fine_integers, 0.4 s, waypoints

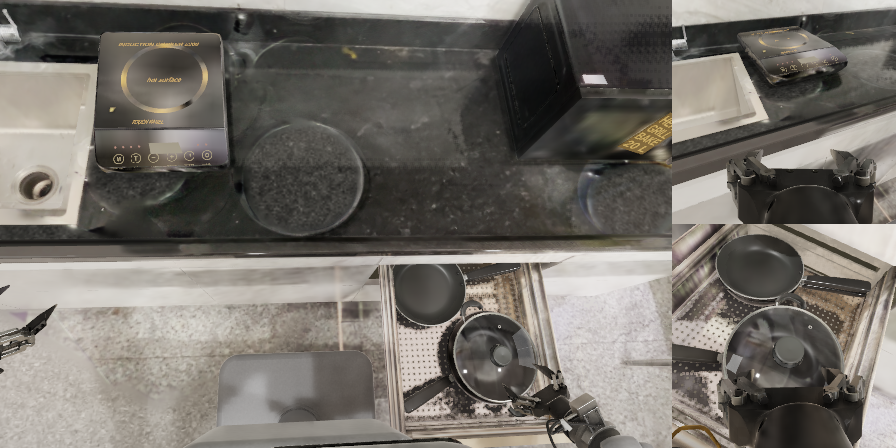R 130 -527 -185, 50 14 -85, 46 -88 13, 88. L 290 443 92, 73 -32 -61, -38 -93 3, 88. Camera 152 2 846, 33 -10 -94, -4 -100 9
13047,-52733,-18526,-29137,-7748,-8505,8780,28966,44273,9237,26046,-4899,12776,8780

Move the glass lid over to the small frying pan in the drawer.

15258,-52835,-19439,-28652,-5696,-8200,8780,28966,44273,9237,26046,-4899,12776,8780
